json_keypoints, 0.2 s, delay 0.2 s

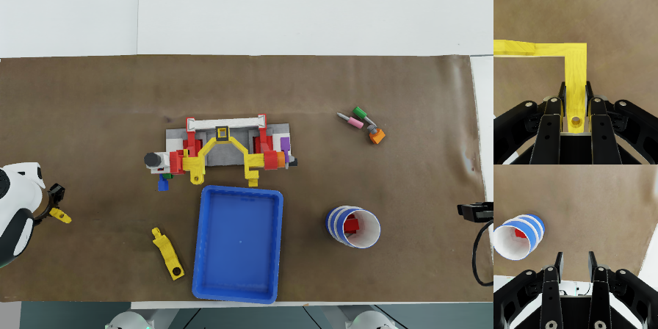R 430 -455 307, -1 0 -100, 9 -100 0, 36. L 424 564 84, -16 33 -93, 81 -50 -32, 23. Camera 459 2 858, 12 0 -99, -1 -100 0
{"right": {"points": [430.4, -454.9, 427.5, 427.2, -427.0, 307.5, 432.1, -482.5, 307.4]}, "left": {"points": [443.1, 524.4, 195.7, 441.2, 553.4, 77.4, 406.8, 574.7, 90.8]}}

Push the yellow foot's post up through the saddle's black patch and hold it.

{"right": {"points": [430.5, -454.9, 427.6, 427.3, -426.9, 307.7, 432.2, -482.7, 307.6]}, "left": {"points": [476.9, 505.4, 198.2, 422.5, 534.6, 94.8, 412.6, 548.2, 105.8]}}
